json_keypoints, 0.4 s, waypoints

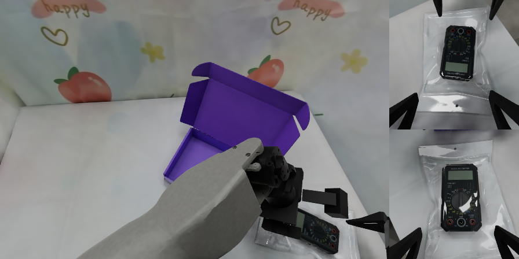R 233 -238 70, 30 52 -80, 85 -52 -1, 89. L 313 -113 93, -23 -57 -79, -91 42 -4, 89. Camera 261 129 540, 52 -8 -85, -8 -100 5
{"right": {"points": [196.6, -300.1, 166.4, 186.2, -210.0, 70.8, 279.0, -266.4, 69.3]}, "left": {"points": [340.0, -45.2, 188.3, 263.2, -90.4, 91.2, 362.5, -135.8, 95.2]}}

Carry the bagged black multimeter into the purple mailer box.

{"right": {"points": [196.2, -301.9, 166.7, 186.7, -212.8, 70.0, 279.9, -270.0, 69.9]}, "left": {"points": [339.4, -66.0, 177.5, 259.4, -101.2, 78.8, 355.1, -153.9, 80.6]}}
